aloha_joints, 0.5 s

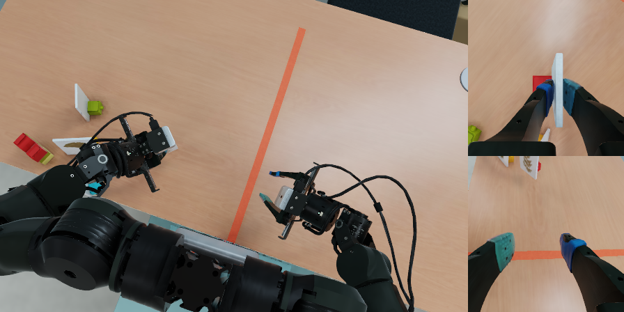R joints -2 42 -31 92 -11 39 24, 214 -50 162, 25 88 -41, 95 -13 28, 42. L joints 29 -59 8 112 -27 -14 26, 224 198 146, 52 -31 -80, -71 -67 -20, 5. Camera 21 -35 1050, 25 8 -96, 31 -95 0
[0.503, -1.036, 0.140, 1.947, -0.465, -0.251, 0.461, 0.05, -0.035, 0.733, -0.536, 1.597, -0.197, 0.675, 0.420, 0.45]

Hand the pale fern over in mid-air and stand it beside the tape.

[0.296, -0.911, 0.493, 2.114, -0.027, -0.427, 0.495, 0.00, 0.365, 0.549, -0.942, 1.258, -0.442, 0.640, 0.714, 0.45]
